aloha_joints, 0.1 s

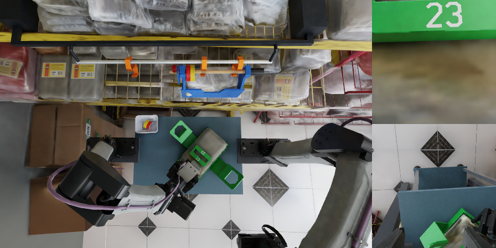R joints 150 85 88 -80 0 -29, -252 -166 235, -19 11 -98, 2 99 11, 43. L joints -123 111 48 -18 -39 -80, -83 -7 -12, 46 -45 -77, -66 -75 4, 61. Camera 0 -4 775, 13 2 -99, 1 -100 -2
[-2.154, 1.935, 0.834, -0.313, -0.682, -1.390, 0.68, 2.615, 1.479, 1.534, -1.404, 0.001, -0.512, 0.48]

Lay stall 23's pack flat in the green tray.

[-2.156, 1.963, 0.864, -0.351, -0.678, -1.404, 0.22, 2.615, 1.479, 1.534, -1.404, 0.001, -0.512, 0.49]
